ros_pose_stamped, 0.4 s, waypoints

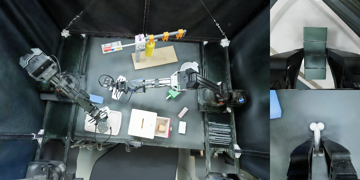R 11 178 16, 13 47 -87, 97 -25 1, 11. L -199 225 34, -20 -16 -97, -61 79 0, 36. Camera -275 21 1054, 27 2 -96, 7 -100 0
right_pose: {position: {x: 0.0112, y: 0.1784, z: 0.0158}, orientation: {x: -0.763, y: -0.595, z: -0.202, w: 0.150}}
right_gripper: {position: 0.0105}
left_pose: {position: {x: -0.1987, y: 0.2251, z: 0.0335}, orientation: {x: 0.318, y: -0.939, z: 0.041, w: 0.123}}
left_gripper: {position: 0.0355}

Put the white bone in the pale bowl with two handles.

right_pose: {position: {x: 0.0209, y: 0.1526, z: 0.0680}, orientation: {x: -0.779, y: -0.581, z: -0.182, w: 0.147}}
right_gripper: {position: 0.0000}
left_pose: {position: {x: -0.1989, y: 0.2253, z: 0.0334}, orientation: {x: 0.318, y: -0.939, z: 0.041, w: 0.123}}
left_gripper: {position: 0.0000}
